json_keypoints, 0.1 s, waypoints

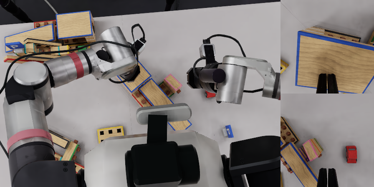R 278 -195 174, 23 15 -96, -3 -99 -16, 0. L 342 55 108, 0 0 -100, -67 -74 0, 0. Camera 82 21 1224, 15 -2 -99, -10 -100 0
{"right": {"points": [249.5, -213.0, 289.2, 277.9, -185.6, 175.5, 277.3, -205.3, 172.3]}, "left": {"points": [341.8, 55.6, 228.1, 334.9, 47.9, 108.1, 348.3, 62.8, 108.0]}}

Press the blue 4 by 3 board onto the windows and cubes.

{"right": {"points": [249.3, -212.7, 289.3, 277.8, -185.3, 175.5, 277.2, -205.1, 172.4]}, "left": {"points": [341.3, 55.3, 230.8, 334.9, 47.8, 110.8, 348.3, 62.6, 110.8]}}
